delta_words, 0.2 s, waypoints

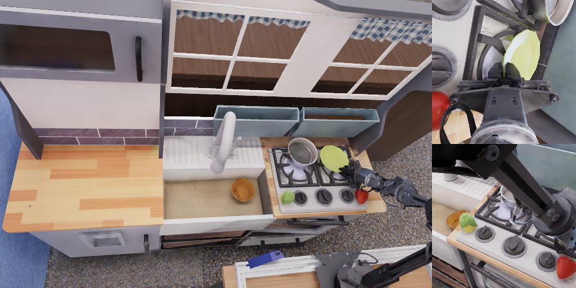R 552 779 379, -26 73 63, -30 -68 67, 7. Camera 814, 16 86 48, 98 -18 0

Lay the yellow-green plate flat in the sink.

R left 2 up 1 ccw 1 tipright 1 close 7
